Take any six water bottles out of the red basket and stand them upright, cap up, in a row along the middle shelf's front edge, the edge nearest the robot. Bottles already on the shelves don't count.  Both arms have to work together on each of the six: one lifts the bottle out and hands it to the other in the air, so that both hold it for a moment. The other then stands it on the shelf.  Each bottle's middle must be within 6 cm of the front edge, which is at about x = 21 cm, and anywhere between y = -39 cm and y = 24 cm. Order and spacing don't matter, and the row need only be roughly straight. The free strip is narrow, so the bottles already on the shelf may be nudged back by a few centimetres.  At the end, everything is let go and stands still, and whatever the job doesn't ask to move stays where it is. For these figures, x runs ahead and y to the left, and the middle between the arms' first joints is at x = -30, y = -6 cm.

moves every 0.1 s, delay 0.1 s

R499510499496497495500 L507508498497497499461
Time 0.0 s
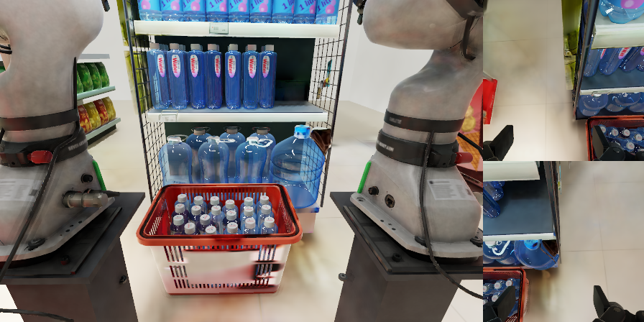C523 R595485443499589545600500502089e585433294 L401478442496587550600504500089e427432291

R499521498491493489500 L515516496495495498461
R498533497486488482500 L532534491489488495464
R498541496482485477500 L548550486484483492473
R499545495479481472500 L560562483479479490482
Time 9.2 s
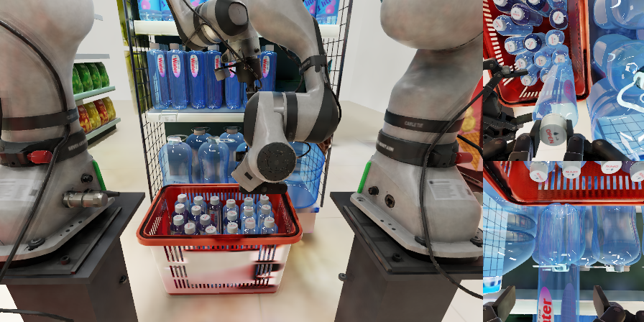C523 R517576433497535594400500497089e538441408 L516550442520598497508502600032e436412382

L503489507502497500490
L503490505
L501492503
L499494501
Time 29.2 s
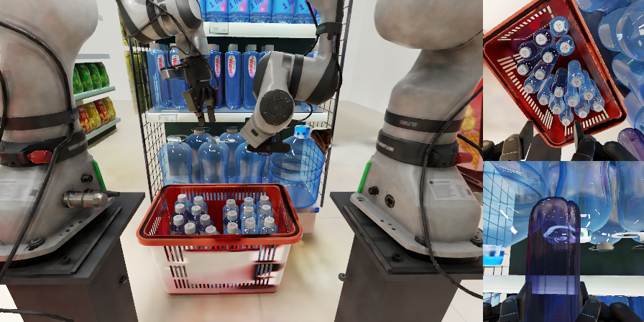C523 R530550462505536593400499506058e562415385 L471555428515598485558503581051e428407366

R552413533502499498490 L475570483503520498500
R549428533502499498490 L492586495502515497500
R545442532501499497490 L502597501500513497500
R534461526500498497490 L505604503499513497500
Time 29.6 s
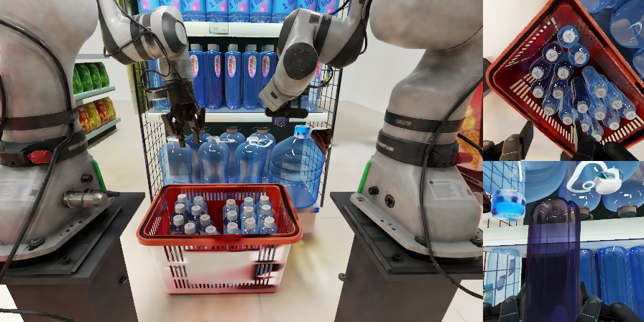C523 R543532472507534594400497508058e572406367 L465572424513598486568501573051e429411378

R525475521499498497490 L507607506499513498500
R514486513499497497490 L508602508500513498500
R506491509499497497490 L507596510500513498500
R501493506499497497490 L506577510501510499500
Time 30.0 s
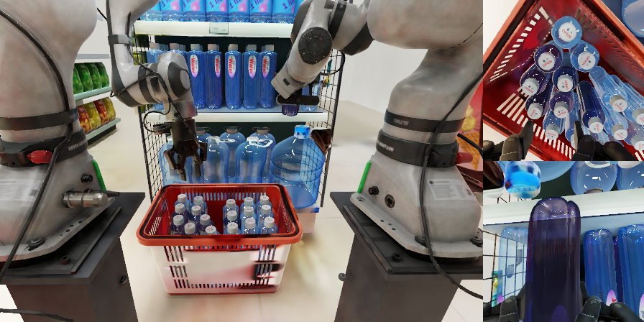C523 R549527476507534594400498509058e575405361 L465599422513598483576502565051e433428406

R500493506499497497490 L505560511501508499500
R500493506499497497490 L504537511502506499500
R500493506499497497490 L503520511503505500500
R500493506499498498490 L501508511503504500500
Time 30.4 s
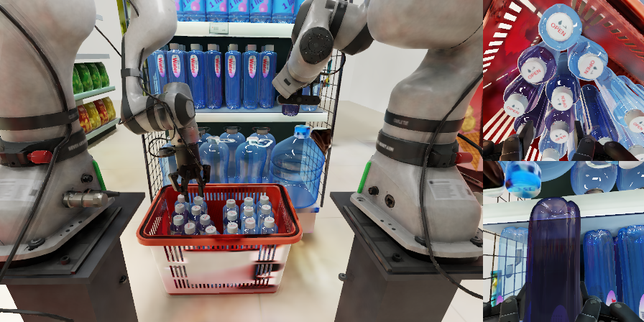C523 R549527476506534594400499507058e575405360 L467613422513597481578502562051e435442418

R500493505 L499503509503504500500
R500495503 L499501508503503500500
R499497501 L498501507503503500500
L498502505502503500500
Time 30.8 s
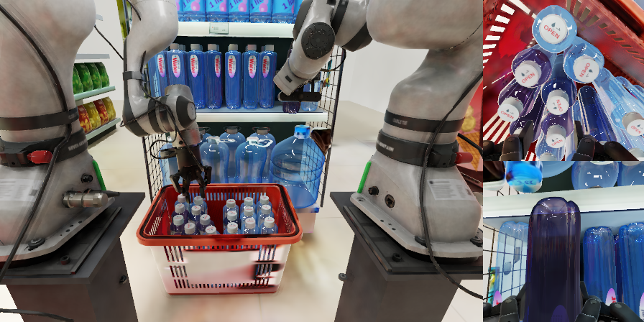C523 R549525477506534594400500506058e575405359 L467613424513598482579501561051e435443419

R499501499 L498502503
R499502499 L499501502
R499502499
R499502499
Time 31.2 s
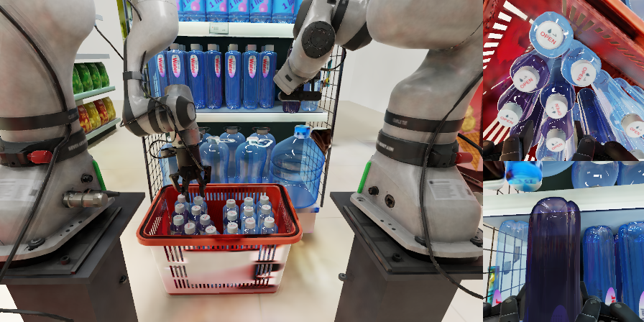C523 R549525477506534594400500506058e575405359 L466614425512598483580500559051e436443419

R499502499
R499502499
R499502499
hold
hold
hold
R501502500
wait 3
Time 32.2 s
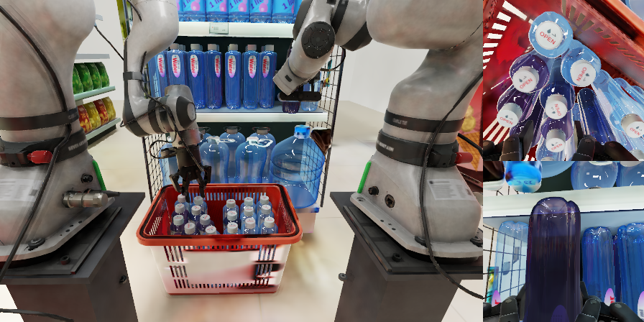C523 R549526477506535594400500506058e575405359 L467614425513598483581500559051e436444419

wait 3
R503501508 L500509501
R504503516 L499519502
R504503531499500500490 L499531502
R503504544 L499540502
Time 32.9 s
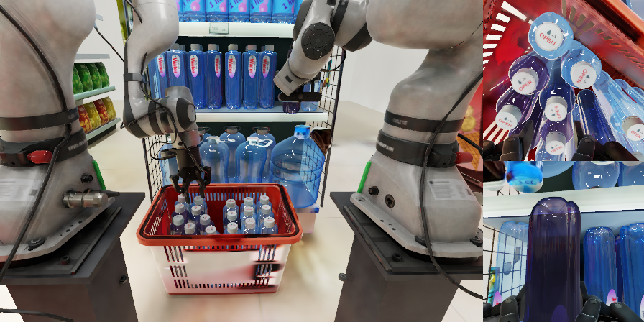C523 R549526479506534594400500507058e575405362 L466616425512598483580500560051e436447421

R502504552 L500539501
R501506554497500500490 L501535501
R500508545496499499490 L502523501
R498509536496498499490 L503513502
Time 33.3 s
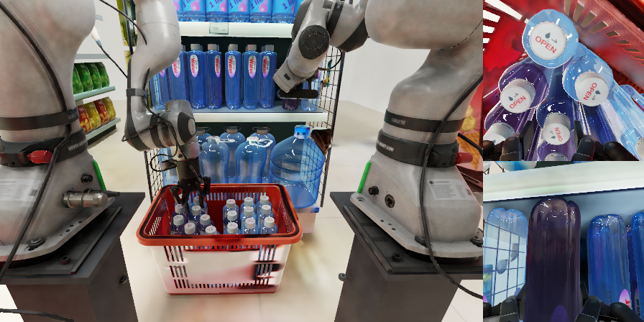C523 R551525492507533594400499508058e575406371 L466626425512598483580500560051e436455425

R498511523496498498490 L503505502500500500460
R498512513497498498490 L502501502500500500460
R498512507497498498490 L501499500500501500460
R499510504498498498490 L500501497500501501462
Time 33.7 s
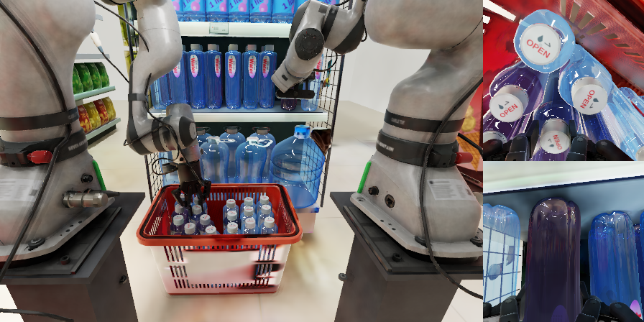C523 R550527497507535593400498508058e575408377 L466627427513598484580500560031e437457426

R499506504498498498514 L500501496499501501470
R500506503498498498514 L500501496499500501471
R500506503498498498514 L500501497499500500471
R500507502498498498507 L499501497
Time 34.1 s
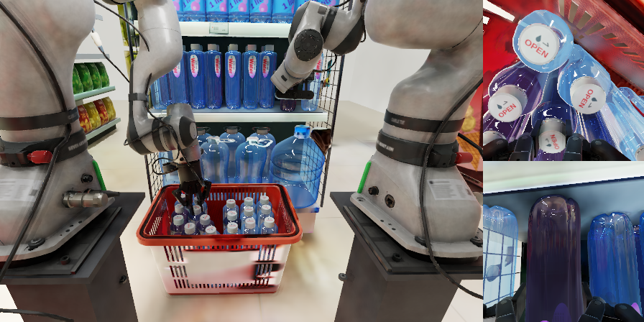C523 R550526498507534594400498508072e575408378 L466627426513598484580500560030e437457425

R502511499497498498500 L499501497
R502512497497499498500 L499501497
R501512497497499498500 L499501497
R500510497497499499500 L499501497
